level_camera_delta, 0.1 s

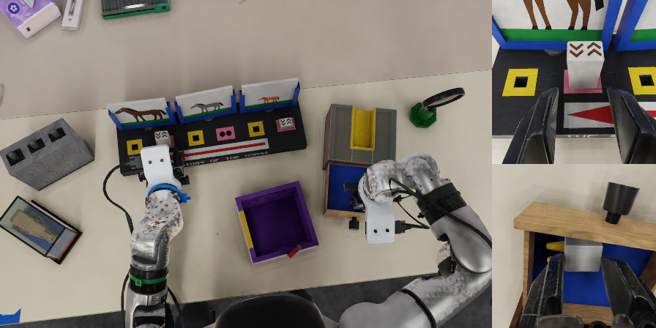R 223 922 194, 0 100 0, -100 0 -7, 28. L -158 905 285, -13 51 85, 99 0 16, 37. Camera 958, 0 96 28, 100 0 0

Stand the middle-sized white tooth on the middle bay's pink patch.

R500488501499500500472 L500500500500500500501
